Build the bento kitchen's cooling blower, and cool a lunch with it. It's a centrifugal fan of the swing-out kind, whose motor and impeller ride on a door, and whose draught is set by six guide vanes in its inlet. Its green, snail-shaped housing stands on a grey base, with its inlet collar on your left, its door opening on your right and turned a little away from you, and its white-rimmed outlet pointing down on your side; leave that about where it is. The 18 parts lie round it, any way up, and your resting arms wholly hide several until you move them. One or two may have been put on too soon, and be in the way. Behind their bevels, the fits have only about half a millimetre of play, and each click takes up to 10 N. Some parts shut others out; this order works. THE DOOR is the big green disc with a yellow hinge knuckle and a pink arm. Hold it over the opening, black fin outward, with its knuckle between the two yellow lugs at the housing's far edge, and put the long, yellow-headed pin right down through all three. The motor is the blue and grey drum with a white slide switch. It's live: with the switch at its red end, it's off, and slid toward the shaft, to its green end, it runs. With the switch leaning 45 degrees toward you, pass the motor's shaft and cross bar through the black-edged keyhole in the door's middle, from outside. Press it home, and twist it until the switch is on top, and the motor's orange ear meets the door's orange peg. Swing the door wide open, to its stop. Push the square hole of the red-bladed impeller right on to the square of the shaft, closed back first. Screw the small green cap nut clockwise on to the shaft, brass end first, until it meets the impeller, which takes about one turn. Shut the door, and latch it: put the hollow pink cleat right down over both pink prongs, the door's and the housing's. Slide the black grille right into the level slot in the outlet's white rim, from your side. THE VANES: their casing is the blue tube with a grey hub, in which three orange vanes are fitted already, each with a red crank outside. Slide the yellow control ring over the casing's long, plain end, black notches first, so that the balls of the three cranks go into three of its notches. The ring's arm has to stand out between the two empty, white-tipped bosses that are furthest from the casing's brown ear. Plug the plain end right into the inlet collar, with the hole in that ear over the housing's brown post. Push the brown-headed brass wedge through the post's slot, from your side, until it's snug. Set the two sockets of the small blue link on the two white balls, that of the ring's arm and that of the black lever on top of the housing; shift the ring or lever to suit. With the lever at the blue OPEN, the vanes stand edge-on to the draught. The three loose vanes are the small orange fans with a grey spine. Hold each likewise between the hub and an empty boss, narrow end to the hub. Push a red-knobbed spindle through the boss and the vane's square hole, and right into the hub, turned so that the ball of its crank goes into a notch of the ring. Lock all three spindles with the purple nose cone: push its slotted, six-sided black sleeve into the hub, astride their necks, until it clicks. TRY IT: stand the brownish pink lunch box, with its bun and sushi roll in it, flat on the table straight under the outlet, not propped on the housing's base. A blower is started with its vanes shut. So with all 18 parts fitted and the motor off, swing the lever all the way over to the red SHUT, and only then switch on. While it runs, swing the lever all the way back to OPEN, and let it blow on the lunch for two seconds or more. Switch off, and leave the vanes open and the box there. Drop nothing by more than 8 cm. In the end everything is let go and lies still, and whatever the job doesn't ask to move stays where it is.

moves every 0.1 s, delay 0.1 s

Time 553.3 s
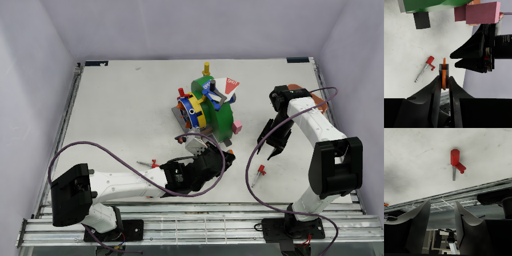C559 R560716355486598486584504446035 L525699347550548572556418515011

R509533497488496504500 L461500504508526507490
R503533495491498502500 L464494504511527504490
R499527494495499502500 L474497499511525503490
R498520491495499501500 L477496499515525503490
R498515490495500501500 L479494499518525502490
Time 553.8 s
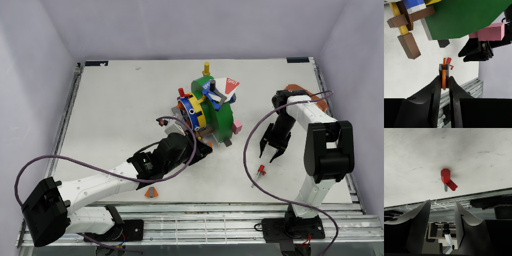C559 R563726356484596475586501448035 L508698355561547564563422497011

R498510491496500501500 L476495501522525502490
R498509490496500501500 L474491504525523501490
R498509489495500501500 L480488501528523501490
R498508489495500501500 L484488499529523501490
R498507491495500500500 L486488499530522502490
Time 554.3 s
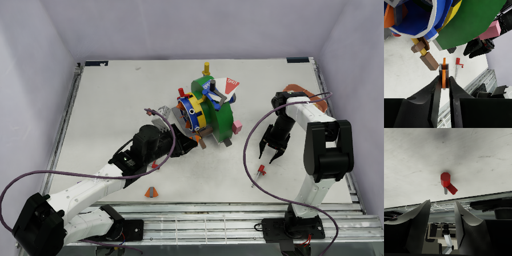C559 R563727355483595475586501449035 L497696360571535561562428469011

R499505494497500500500 L486489499531520503490
R499502497 L487489499532519503490
R499501498 L487489498533518504490
L488489499533517504490
L488489499533515505490
